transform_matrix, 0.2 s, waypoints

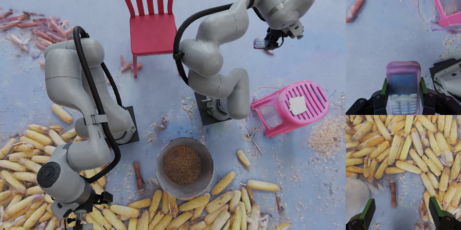R 346 -390 516, 47 2 -88, -2 -100 -3, 91. L -250 591 408, 1 -1 -100, 96 -29 1, 54. Camera 220 -47 1388, -20 5 -98, 23 97 0
right matrix: 0.884 -0.017 0.467 0.346 -0.028 -0.999 0.016 -0.390 0.466 -0.027 -0.884 0.516; gripper: 0.091
left matrix: 0.295 0.956 0.013 -0.250 0.956 -0.295 -0.006 0.591 -0.002 0.014 -1.000 0.408; gripper: 0.054

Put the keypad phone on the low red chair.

left matrix: 0.151 0.989 0.005 -0.278 0.989 -0.151 -0.005 0.553 -0.004 0.006 -1.000 0.403; gripper: 0.013
